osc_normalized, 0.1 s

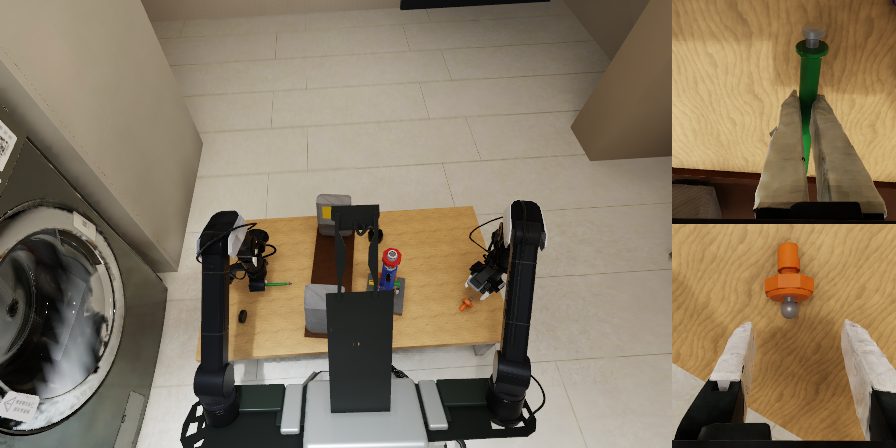R 286 -379 328, -24 32 -92, 79 62 0, 51. L 346 302 306, 1 2 -100, 100 2 1, 9. Camera -189 39 1439, 56 1 -83, -3 -100 -3

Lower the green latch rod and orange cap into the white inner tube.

[-0.001, 0.000, -0.009, 0.000, 0.000, 0.000, 0.00, 0.000, 0.000, 0.000, 0.000, 0.000, 0.000, 1.00]
